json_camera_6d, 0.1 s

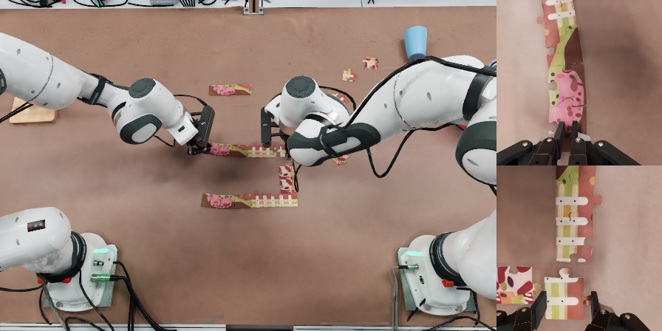R 134 -58 1092, 3 36 93, -1 -93 36, 54. L -141 -64 1119, 37 38 85, -19 92 -33, 12. Camera 1038, -2 -35 -94
{"right": {"position": [0.134, -0.058, 1.092], "rotation": [-1.000, 0.017, 0.020, -0.009, -0.934, 0.358], "gripper": 0.054}, "left": {"position": [-0.141, -0.064, 1.119], "rotation": [0.909, 0.034, -0.416, -0.187, 0.924, -0.333], "gripper": 0.012}}

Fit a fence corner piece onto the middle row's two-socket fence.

{"right": {"position": [0.123, -0.054, 1.106], "rotation": [-1.000, 0.017, 0.012, -0.012, -0.934, 0.358], "gripper": 0.043}, "left": {"position": [-0.143, -0.060, 1.121], "rotation": [0.911, 0.030, -0.412, -0.185, 0.921, -0.342], "gripper": 0.012}}
